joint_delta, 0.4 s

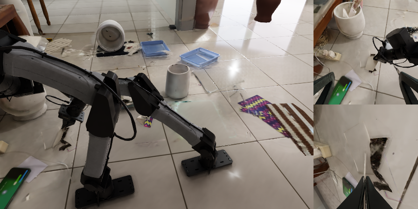R joints 53 149 135 -42 -20 66, 329 339 66, 4 63 -78, -9 -77 -63, 3. L joints 69 73 98 -86 42 51, 190 378 355, 76 9 -65, 11 -99 -1, 98. Camera -404 137 684, 75 -24 -61, -30 -95 0

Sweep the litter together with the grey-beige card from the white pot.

R505511501528494505497
